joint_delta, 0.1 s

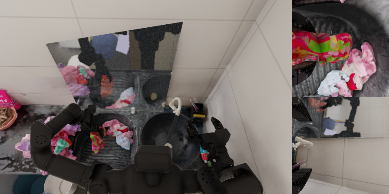R joints -90 -160 12 -158 -168 32 -8, 268 -232 481, 95 12 -28, 13 -99 1, 105. L joints 42 114 27 -101 156 61 43, 333 359 66, -9 -7 -99, 1 -100 7, 61. Camera -102 47 1264, 53 -2 -85, -1 -100 2

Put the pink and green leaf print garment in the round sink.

L468499499438549451538460
